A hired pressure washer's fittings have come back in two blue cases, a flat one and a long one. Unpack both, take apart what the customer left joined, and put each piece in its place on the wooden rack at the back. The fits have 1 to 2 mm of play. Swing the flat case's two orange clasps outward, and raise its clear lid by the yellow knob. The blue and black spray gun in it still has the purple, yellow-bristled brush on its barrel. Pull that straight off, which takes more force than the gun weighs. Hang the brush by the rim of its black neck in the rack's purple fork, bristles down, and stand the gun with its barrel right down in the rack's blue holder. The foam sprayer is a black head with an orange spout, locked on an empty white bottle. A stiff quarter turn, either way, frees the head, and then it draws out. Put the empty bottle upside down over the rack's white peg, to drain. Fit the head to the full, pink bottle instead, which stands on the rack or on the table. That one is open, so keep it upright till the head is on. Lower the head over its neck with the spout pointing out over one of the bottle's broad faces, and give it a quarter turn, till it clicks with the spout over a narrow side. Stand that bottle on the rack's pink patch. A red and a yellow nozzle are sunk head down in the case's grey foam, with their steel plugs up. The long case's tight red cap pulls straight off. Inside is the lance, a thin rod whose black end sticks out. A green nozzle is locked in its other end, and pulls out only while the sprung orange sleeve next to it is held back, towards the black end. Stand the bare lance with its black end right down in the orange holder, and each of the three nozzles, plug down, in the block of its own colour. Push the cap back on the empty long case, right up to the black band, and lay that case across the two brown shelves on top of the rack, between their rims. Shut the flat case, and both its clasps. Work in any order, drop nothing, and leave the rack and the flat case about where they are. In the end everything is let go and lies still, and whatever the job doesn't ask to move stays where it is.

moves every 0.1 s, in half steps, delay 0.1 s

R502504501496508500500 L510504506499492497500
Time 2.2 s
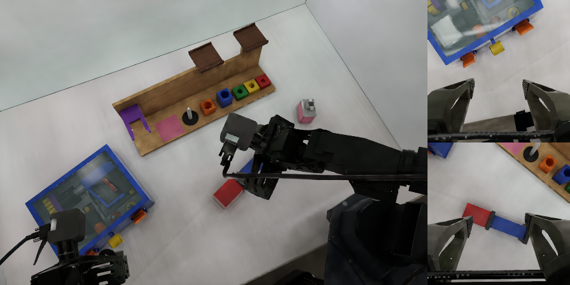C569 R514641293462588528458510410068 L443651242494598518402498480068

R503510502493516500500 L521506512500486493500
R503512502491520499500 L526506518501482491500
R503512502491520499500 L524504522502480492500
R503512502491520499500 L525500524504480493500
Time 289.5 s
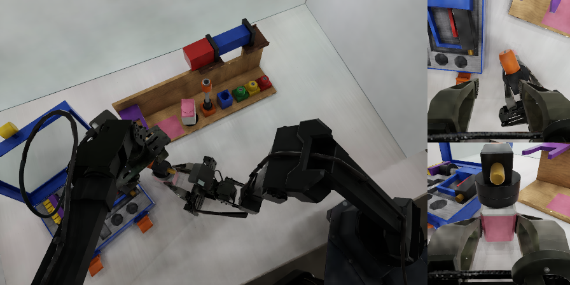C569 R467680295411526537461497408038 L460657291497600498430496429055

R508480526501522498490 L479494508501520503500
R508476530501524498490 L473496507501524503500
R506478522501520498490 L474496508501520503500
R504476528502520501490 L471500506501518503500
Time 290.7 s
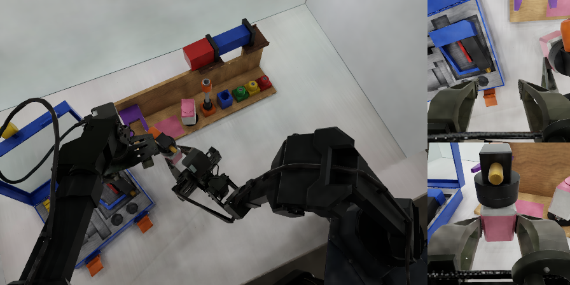C569 R470674309431528567430498428038 L451659291492600497408491461055

R492488533501516503490 L477504507499514502500
R489492533501516503490 L479504508499516502500
R492496537501516503490 L475506506497516501500
R494504541500518500490 L475506506497516501500
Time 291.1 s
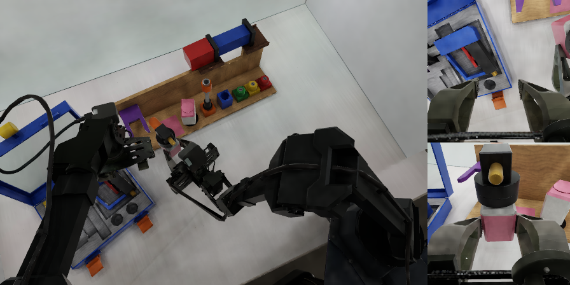C569 R469672314437527573424497435038 L448660291491599496405490470055

R496510542501518498490 L475506506497516501500
R499510532499514497490 L481504505499510502500
R498512534498512499490 L480504507499512502500
R497516536498512499490 L477506507499514502500
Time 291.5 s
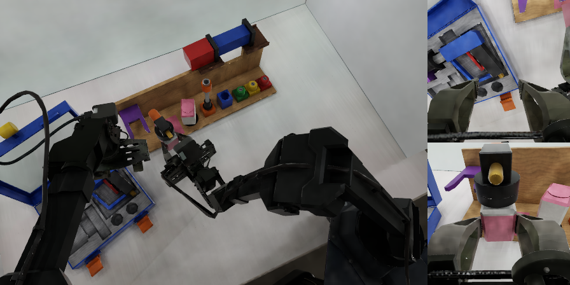C569 R468673319443527578419497442038 L445661291490599494403489479055

R495518539501514498490 L475508506497516501500
R494518541501516498490 L473506507497516501500
R495518539501516498490 L475506506497516501500
R492518537500514500490 L472508504496520502500
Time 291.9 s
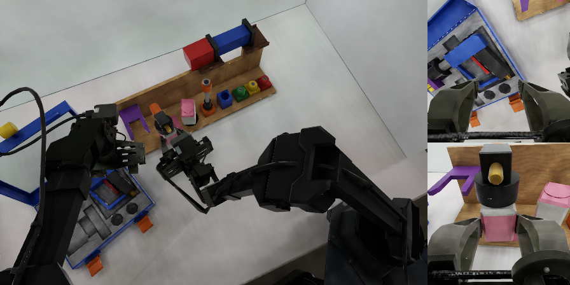C569 R467675324450527582414497449038 L442662291489599493401488489055

R492518537500514500490 L469510505496522502500
R492520537498514499490 L467510504496524502500
R492516533498512499490 L471510506497518501500
R496512523500506500490 L470510508497520501500
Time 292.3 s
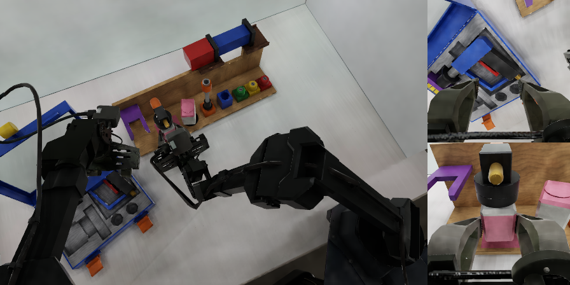C569 R466677329456527586411497455038 L438664291487599492401487503055

R498506515 L468512507496524500500
R500504512 L468512507496526500500
R498502508 L465512507496528500500
R498500508 L465514505493528500500
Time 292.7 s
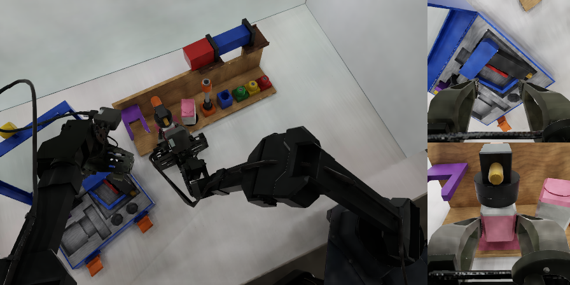C569 R465678330458527586410497457038 L433667291486599490403488519055

R499500506 L466512506495526501500
R500500504 L469512505496526500500
L472512504496524500500
L475512503496522500500
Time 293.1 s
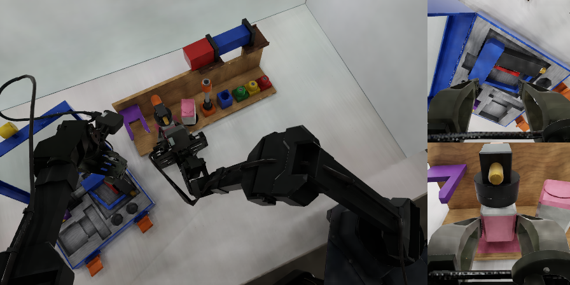C569 R465678331458527587410496457038 L429669291484598488407490536055

L478508506496518500500
L479508504496518500500
L481508505497518498500
L481508505497516498500
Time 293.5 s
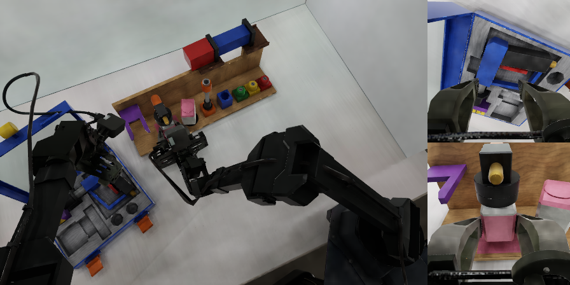C569 R465678331458527587410497457038 L426671291483598487413491548055

L481506505498516499500
L484506504498514499500
L486506503497514501500
L485506505497514501500
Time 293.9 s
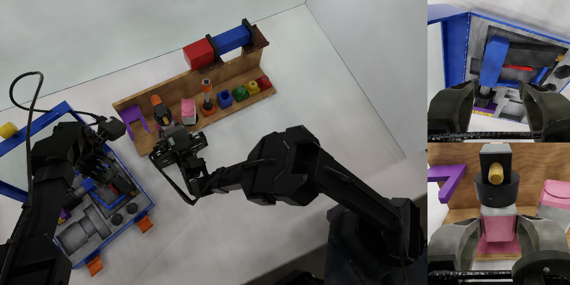C569 R465678331458527587410497457038 L424673290482597486418493557055

L485504505497514498500
L484506504497514498500
L485504505498514499500
L486504503498512499500
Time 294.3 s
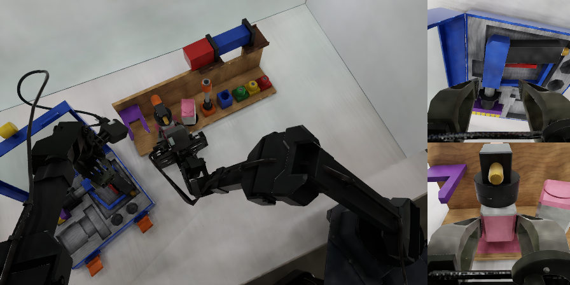C569 R465678331458527587410497457038 L422674290481597485424495565055

L487504502498514499500
L486506503497516498500
L485506502497516498500
L485506502496518500500
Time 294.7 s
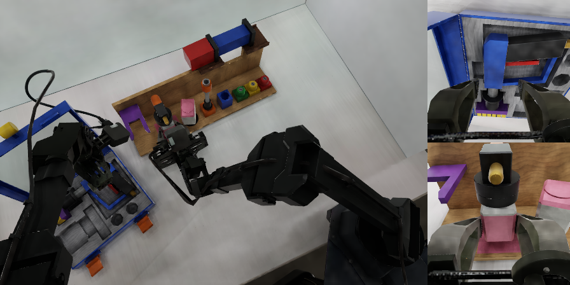C569 R465678331458527587410497457038 L421675290481597484430498572055

L489504503497514498500
L492502505498508499500
L492500505
L493498503
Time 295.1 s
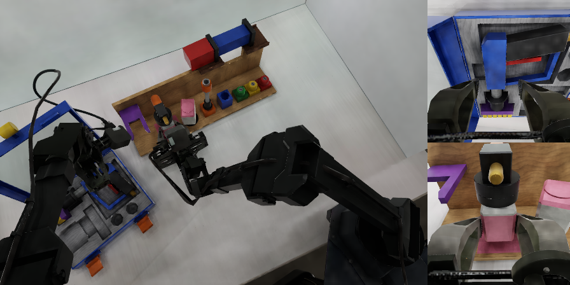C569 R465678331458527587410497457038 L420676290480597483436500577055

L493498503
L493498503
L496498502
hold
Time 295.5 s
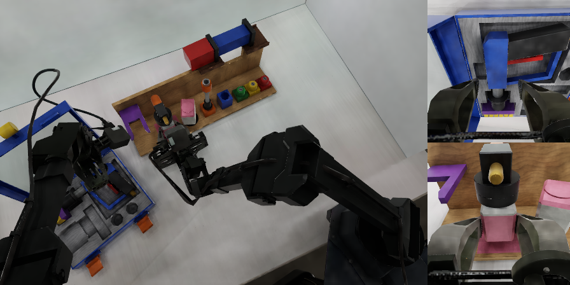C569 R465678331458527587410497457038 L419676290480597484436500577055

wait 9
L499504497
L499508495500498500500
L499506495
L500506493
R502506501 L500514493
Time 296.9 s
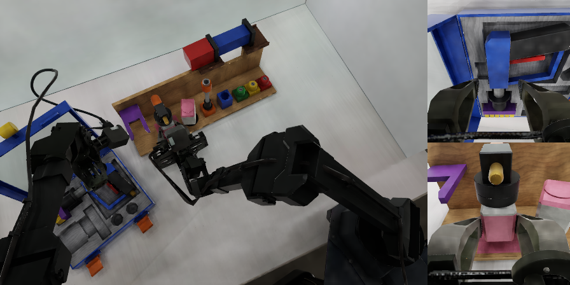C569 R465678331458527587410497457038 L419676291480597484436499577055

R500508500501500498490 L499522490
R501510498 L498522492
R499506502 L497520489
R499506502 L497520489
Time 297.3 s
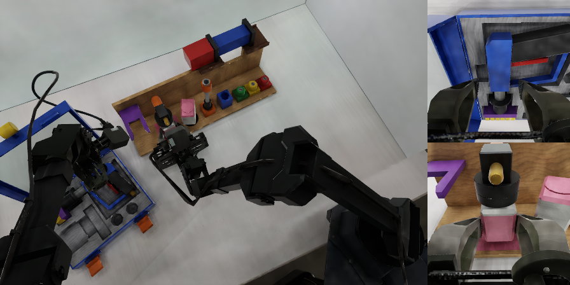C569 R466680331458527587410498457038 L418678291480597485436499577055

R499504502 L498520487
R498504499 L499520486
R497502501 L500518488
R497502501 L499518486
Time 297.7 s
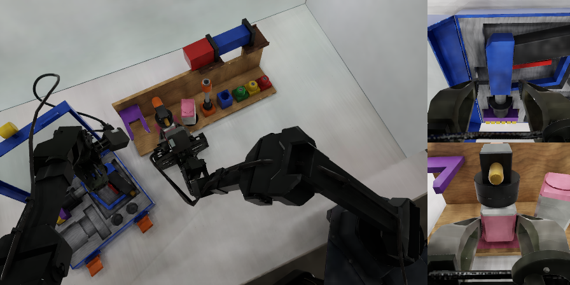C569 R466681331458528587410498457038 L418680291480597485436499577055

R497502501 L500518488
R497502501 L499518486
R497502501 L498518487
R499504502 L498518487
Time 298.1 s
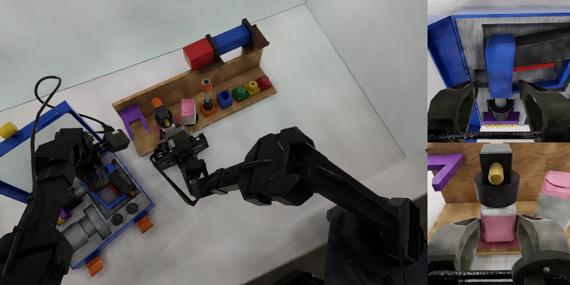C569 R466682331458528587410498457038 L417682291480597485436499577055

L498518487
R499502502 L500518488
R499502502 L501518487
R499502502 L499518486
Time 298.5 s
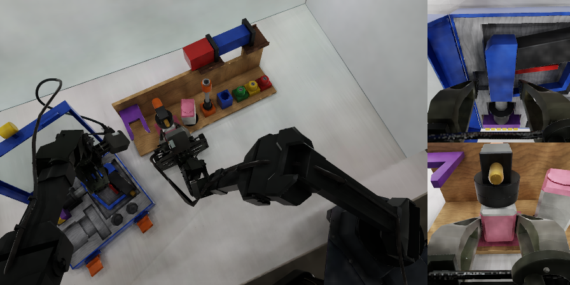C569 R466682331458527587410499457038 L417684290480597485436499577055

L500514488
L500510488
L499508490
L499508490
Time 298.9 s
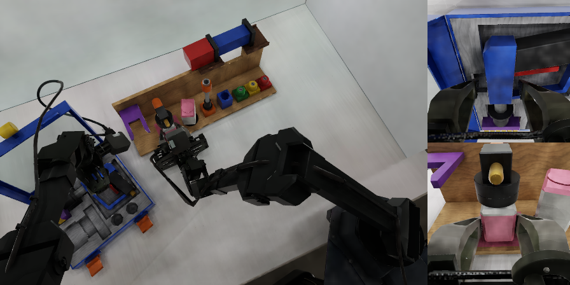C569 R465682331458527587410498457038 L417685290480597484436499577055

L499508490
L501506491
L501504491
L500504493
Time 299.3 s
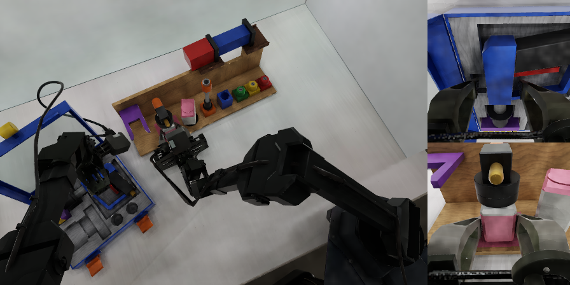C569 R465682331458527587410498457038 L417685290480597484436499577055

L501504494
L501504494
L501504494
L500502496
L500502496
L501504494
L502504492
L502504492
L500504493
L499502495
L500504493
L501504494
R500502500500500500518 L501504494498498499460
R498502499502500501518 L500504493498498499460
R500502500500500500515 L502504492498498499460
L504504493498500499469
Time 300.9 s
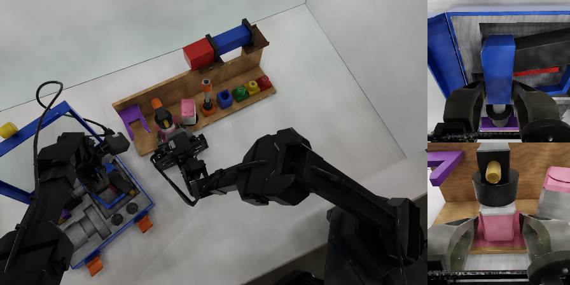C569 R465683331458527587410498457053 L417685290480597485436498577032

R500496500 L504504493498498499469
L503504495498500499469
L503504495
R505494491 L503492495
R510490483 L502480497
R510490480 L502476497
R509484473 L500468500
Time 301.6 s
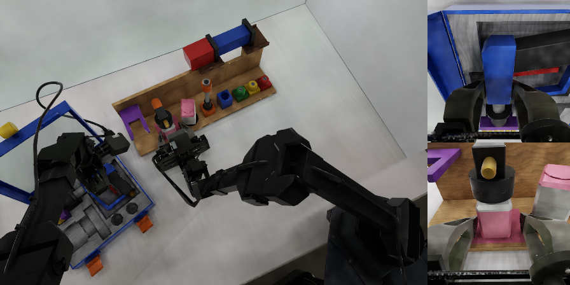C569 R467683330459527587409498458055 L417685289480597483435500576032

R510482468 L499456506
R506482474 L498456511
R506482474 L496448514
R510482471 L495444516
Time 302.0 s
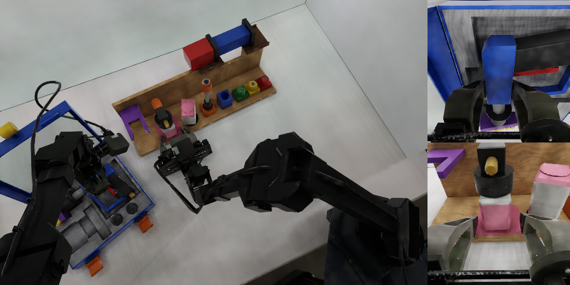C569 R468682327459527587410498457055 L417683288481596481435502576032

R508484475 L495446516506502501490
R502486480 L493456519508502502490
R502490489 L494462522508502502490
R504488481504496500500 L498460520516502508490
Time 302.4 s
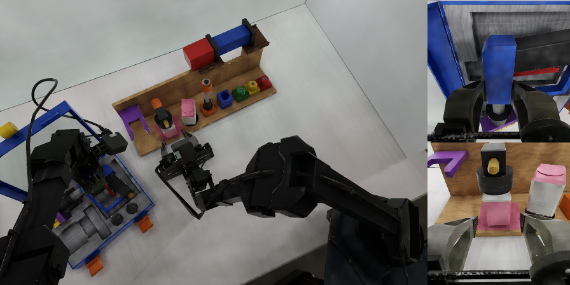C569 R469681324458527587410498457055 L418680287482596480435503576032

R506486471506492501500 L501454522524500510490
R505482461506488501500 L507452520531500511490
R503484464504490500500 L509458517526502511490
R504484465505490499500 L511460516523504509490
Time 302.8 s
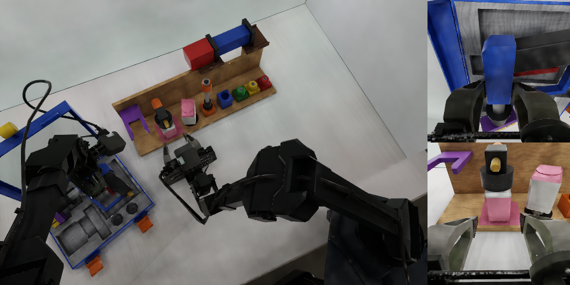C569 R471680320455525586411500454055 L417677287478597489433493574032

R507484465505488499500 L514462515522504506490
R506484462504488500500 L515462514522504506490
R507486460504488500500 L514462515522504506490
R507486460504488500500 L516464516522504506490
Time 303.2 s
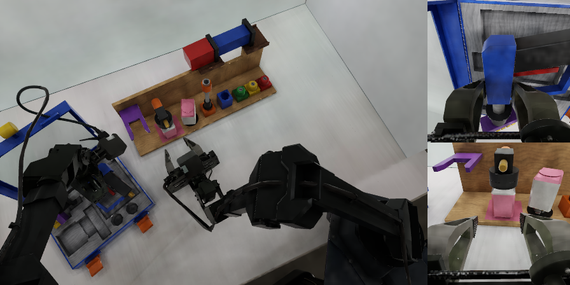C569 R472679315451522584414501449055 L418675287476597498433484573032

R507486465503488499500 L516466516520504505490
R507486465503488499500 L514464515520504505490
R505486464503488499500 L515464514519504504490
R507488460503488499500 L517466515519504504490
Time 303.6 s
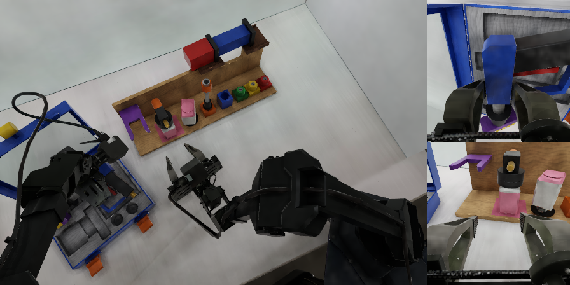C569 R473677310445521581417503444055 L420673286474596507433477571032

R506486459504488500500 L517468515519504504490
R506488459504486500500 L517468515520504502490
R508490458503486499500 L515466514520504502490
R510490464503488499500 L515468514519504504490
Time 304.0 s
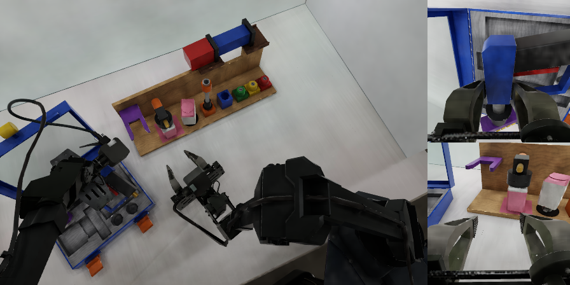C569 R473676304440519578422504438055 L421671286473595514433471569032

R508488463503488499500 L516468512520504502490
R508490463503488499500 L518470513520504502490
R508488458502486501500 L518468513520504502490
R510488460502486501500 L518468513518504501490
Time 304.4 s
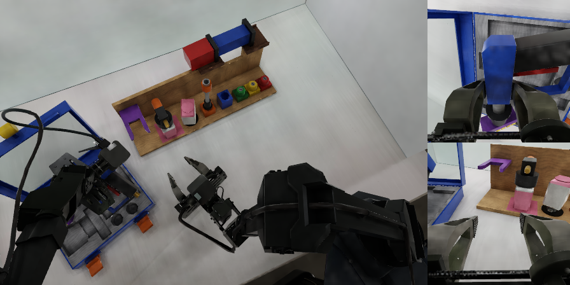C569 R474675298434518573426505432055 L423669285472593523433464565032

R510490460503486499500 L521468512519504500490
R509490461503488499500 L521468512519504500490
R510492464501488498500 L520470514518504501490
R509492461500488500500 L518472513518504501490
